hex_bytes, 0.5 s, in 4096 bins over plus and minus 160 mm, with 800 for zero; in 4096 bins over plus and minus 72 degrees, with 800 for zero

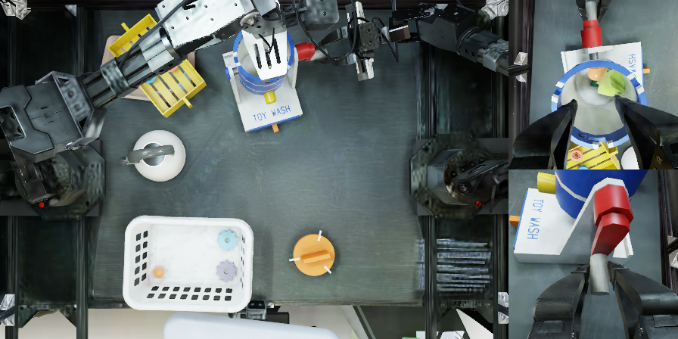R 146 763 261, -86 50 -10, -24 -22 95, 17. L 35 630 233, 24 96 12, 21 7 -98, 39. Camera 870, 1 100 1, 100 -1 0

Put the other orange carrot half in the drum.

8087F97FE800800800FFF55FBDF61A6D8838A77596
